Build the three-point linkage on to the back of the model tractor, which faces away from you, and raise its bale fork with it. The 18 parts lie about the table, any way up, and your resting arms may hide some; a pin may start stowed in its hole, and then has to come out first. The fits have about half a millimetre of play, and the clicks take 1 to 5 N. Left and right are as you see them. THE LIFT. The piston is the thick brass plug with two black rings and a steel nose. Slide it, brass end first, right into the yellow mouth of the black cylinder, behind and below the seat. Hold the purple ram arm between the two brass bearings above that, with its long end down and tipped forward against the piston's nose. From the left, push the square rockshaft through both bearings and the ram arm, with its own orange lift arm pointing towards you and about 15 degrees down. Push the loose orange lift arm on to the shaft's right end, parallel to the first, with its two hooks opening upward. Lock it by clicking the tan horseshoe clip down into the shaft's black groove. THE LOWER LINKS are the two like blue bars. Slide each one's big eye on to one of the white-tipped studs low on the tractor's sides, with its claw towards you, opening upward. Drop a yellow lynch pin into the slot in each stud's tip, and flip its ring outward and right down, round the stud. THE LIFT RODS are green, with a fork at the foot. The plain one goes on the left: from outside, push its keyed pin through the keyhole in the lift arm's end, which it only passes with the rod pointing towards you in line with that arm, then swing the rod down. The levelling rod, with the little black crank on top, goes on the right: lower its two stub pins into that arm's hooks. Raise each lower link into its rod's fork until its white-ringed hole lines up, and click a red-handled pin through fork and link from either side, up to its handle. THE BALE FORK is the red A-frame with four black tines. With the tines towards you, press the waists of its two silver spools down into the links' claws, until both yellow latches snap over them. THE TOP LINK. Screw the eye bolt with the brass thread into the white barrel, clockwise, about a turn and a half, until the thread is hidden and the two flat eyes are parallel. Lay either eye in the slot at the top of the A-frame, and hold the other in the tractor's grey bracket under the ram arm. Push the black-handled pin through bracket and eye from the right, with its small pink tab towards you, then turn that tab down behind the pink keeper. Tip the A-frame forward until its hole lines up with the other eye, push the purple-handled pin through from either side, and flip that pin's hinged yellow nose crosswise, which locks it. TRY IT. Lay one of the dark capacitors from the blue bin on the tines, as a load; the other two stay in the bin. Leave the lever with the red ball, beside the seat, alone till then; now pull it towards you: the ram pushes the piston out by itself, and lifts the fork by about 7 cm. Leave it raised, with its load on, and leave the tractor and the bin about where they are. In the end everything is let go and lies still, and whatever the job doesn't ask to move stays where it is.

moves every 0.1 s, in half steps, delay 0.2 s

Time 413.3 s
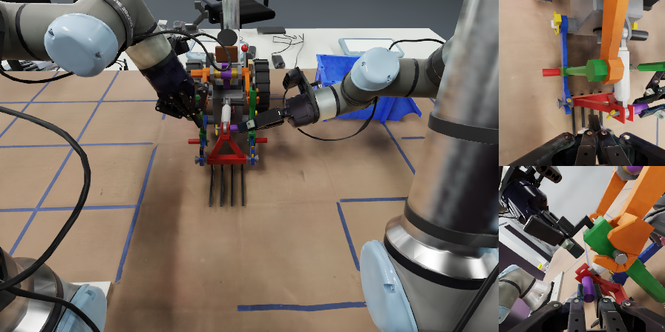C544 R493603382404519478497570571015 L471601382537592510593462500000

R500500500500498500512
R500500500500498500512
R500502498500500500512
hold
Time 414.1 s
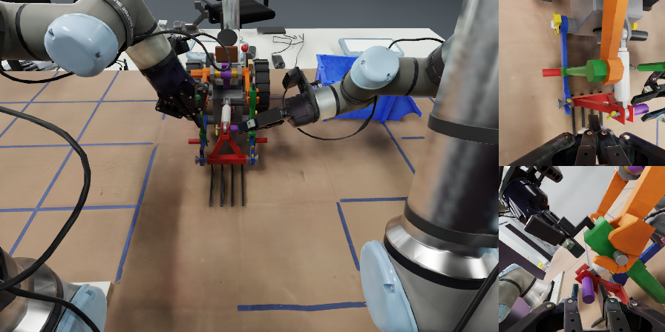C544 R493603382404519477497570571027 L471601382538592510593462500000

hold
hold
hold
hold
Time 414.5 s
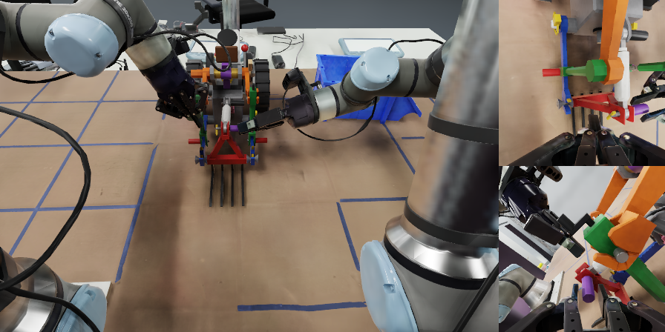C544 R493604381404519477497570571027 L471601382537592510593462500000

R508496504
R516494505
R536490508502500498500
R556486511502498494500
R587480517509498486500
R613472522515496481500
R634470541524494469518
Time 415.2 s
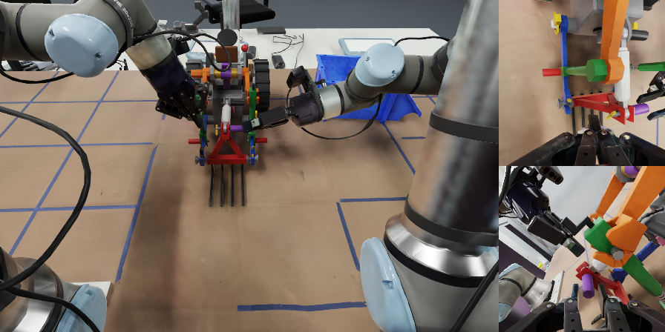C544 R496603382405520477497570571027 L471601382537592510593462500000

R647470558530492459518
R647476592537490452518
R646484620539488446518
R643490648541486442512
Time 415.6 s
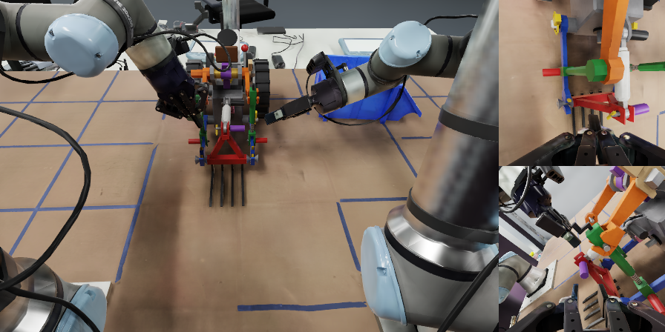C544 R511599386408532477503564577030 L471601382537592510593462500000

R638496667543484440500
R635500679541482438500
R635504685541480438500
R632504689539478438500
